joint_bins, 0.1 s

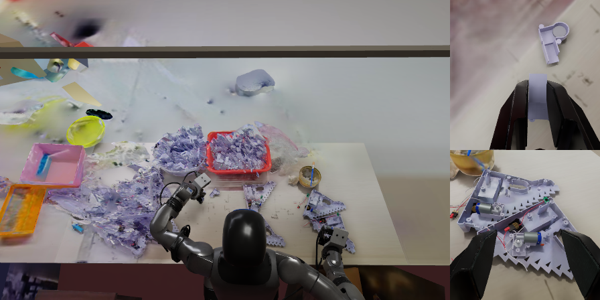R joints 60 -68 -12 -24 74 -26 -12, 164 -360 87, 85 -26 -46, -29 -96 1, 58. L joints -61 71 -46 -1 -52 62 -27, 315 177 50, 31 -32 -89, -71 -71 1, 15. Camera -120 45 1102, 54 3 -84, 5 -100 -1

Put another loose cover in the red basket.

128 128 128 128 128 128 128 185 128 128 128 128 128 128 128 0
